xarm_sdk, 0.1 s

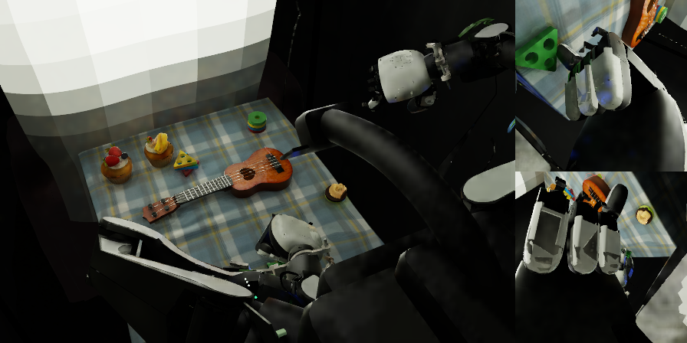R 414 -367 153, 1 0 -100, -45 -90 -1, 58, tips 40 116 72, 44 36 86, 26 79 3, 39 82 -12, 57 74 -22. L 226 -17 10, 9 -3 -100, 90 -42 9, 44, tips 23 -106 82, 23 -41 88, 19 -76 14, 35 -75 4, 52 -75 -7. Camera -245 248 857, 62 -29 -73, -42 -91 0
right.set_servo_cartesian([413.5, -367.3, 153.4, -179.7, -0.2, -26.5])
right.set_gripper_position(532)
right.move_thumb(39.6, 116.3, 71.7)
right.move_index(44.0, 36.3, 85.5)
right.move_middle(25.9, 79.4, 3.4)
right.move_ring(39.1, 81.9, -12.1)
right.move_little(56.6, 73.6, -21.6)
left.set_servo_cartesian([226.2, -16.9, 10.4, 174.8, -0.5, 65.2])
left.set_gripper_position(396)
left.move_thumb(22.6, -106.4, 81.6)
left.move_index(23.1, -40.7, 87.8)
left.move_middle(18.7, -76.0, 14.2)
left.move_ring(35.1, -75.4, 3.6)
left.move_little(51.8, -74.9, -6.9)

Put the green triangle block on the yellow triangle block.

right.set_servo_cartesian([413.5, -367.5, 153.5, -179.6, -0.3, -26.6])
right.set_gripper_position(554)
right.move_thumb(39.7, 115.8, 71.7)
right.move_index(44.1, 36.7, 85.4)
left.set_servo_cartesian([224.6, -15.9, 14.2, 175.1, -0.3, 65.2])
left.set_gripper_position(324)
left.move_thumb(22.5, -107.1, 81.7)
left.move_index(23.1, -40.1, 87.9)
